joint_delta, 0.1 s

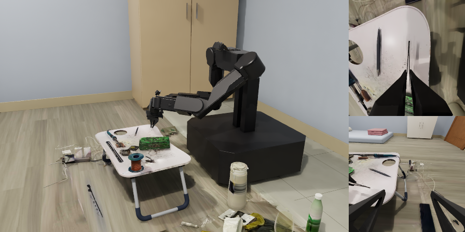R joints 7 15 -10 -103 -15 7 30, 428 -320 86, 93 0 -37, 1 -100 3, 99. L joints 50 9 -55 50 19 -51 -67, 477 -130 44, 15 -20 -97, -97 14 -17, 8. Camera 981 1692 798, -32 -88 -34, -94 34 0

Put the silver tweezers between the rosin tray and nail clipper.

L498501501509501502500492
